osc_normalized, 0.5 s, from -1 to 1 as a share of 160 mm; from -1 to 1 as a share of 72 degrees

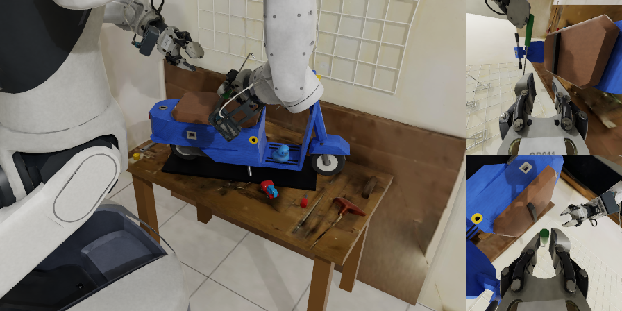R 359 -83 266, 11 89 -45, -44 45 78, 16. L 386 84 278, 24 -86 -45, -35 35 -87, 33. Camera -219 -780 684, 54 64 -55, 76 -65 0

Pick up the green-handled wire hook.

[0.002, 0.079, 0.060, 0.094, 0.174, -0.093, 0.98, 0.088, -0.344, 0.057, -0.076, -0.036, -0.185, 0.49]
